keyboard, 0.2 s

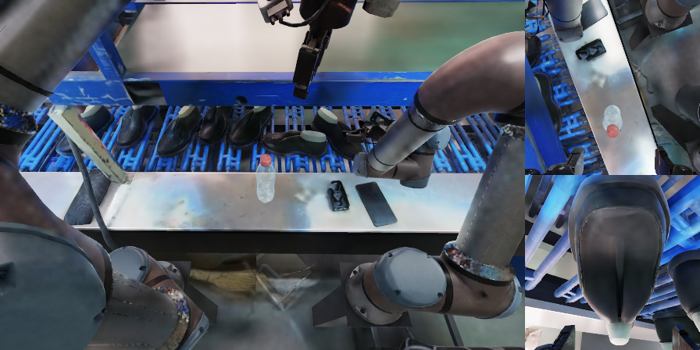R 331 687 680, -51 55 67, -79 0 -61, 87. L 76 284 398, -10 99 4, -36 0 -93, 69. Camera 774, -1 83 56, 100 1 0

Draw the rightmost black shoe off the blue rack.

R> a6 f2 w8 L> s1
